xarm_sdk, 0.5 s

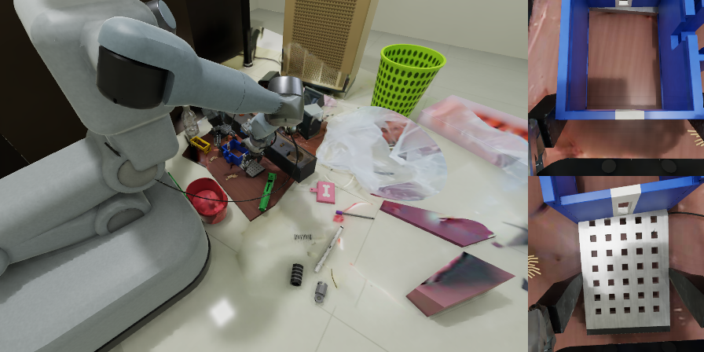R 410 58 9, 0 26 -96, 100 6 2, 82. L 393 207 19, 8 -54 -84, -99 -15 0, 88. Camera -97 -660 893, 43 53 -74, 77 -63 0
right.set_servo_cartesian([410.1, 57.9, 8.7, 178.9, -15.2, 93.6])
right.set_gripper_position(687)
left.set_servo_cartesian([393.1, 207.2, 19.0, 179.8, -33.0, -81.2])
left.set_gripper_position(738)

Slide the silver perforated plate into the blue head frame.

right.set_servo_cartesian([409.7, 57.9, 8.6, 179.0, -15.1, 93.5])
right.set_gripper_position(343)
left.set_servo_cartesian([401.7, 210.5, 17.9, 179.7, -32.8, -86.1])
left.set_gripper_position(396)
